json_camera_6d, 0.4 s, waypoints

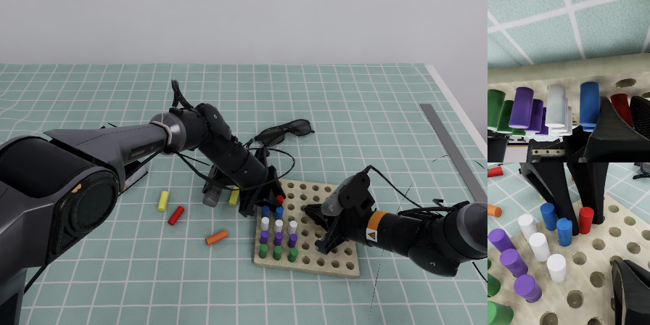R 131 93 607, -62 -10 78, 69 -55 47, 0. L 63 75 614, 61 61 51, 24 -75 61, 21. Camera 554, 2 -63 -78
{"right": {"position": [0.131, 0.093, 0.607], "rotation": [-0.382, -0.827, -0.413, 0.687, -0.553, 0.472], "gripper": 0.000}, "left": {"position": [0.063, 0.075, 0.614], "rotation": [-0.757, 0.251, 0.604, 0.239, -0.753, 0.613], "gripper": 0.021}}

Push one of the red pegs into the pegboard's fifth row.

{"right": {"position": [0.132, 0.097, 0.609], "rotation": [-0.398, -0.830, -0.391, 0.685, -0.553, 0.475], "gripper": 0.000}, "left": {"position": [0.042, 0.059, 0.595], "rotation": [-0.768, 0.124, 0.628, 0.291, -0.807, 0.514], "gripper": 0.021}}
